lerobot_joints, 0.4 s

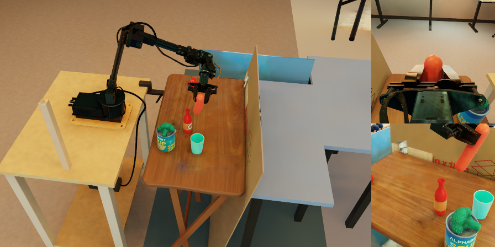R joints 10 17 4 -69 93 -69, 343 -93 210, -3 -94 -33, -100 2 5, 24. Camera 412 -977 974, -9 70 -71, 99 13 0
{"j1.pos": 9.6, "j2.pos": 17.1, "j3.pos": 4.3, "j4.pos": -68.6, "j5.pos": 93.4, "j6.pos": -68.8, "grip.pos": 47}

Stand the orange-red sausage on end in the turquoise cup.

{"j1.pos": 4.8, "j2.pos": 26.0, "j3.pos": 4.1, "j4.pos": -76.1, "j5.pos": 98.2, "j6.pos": -56.5, "grip.pos": 0}
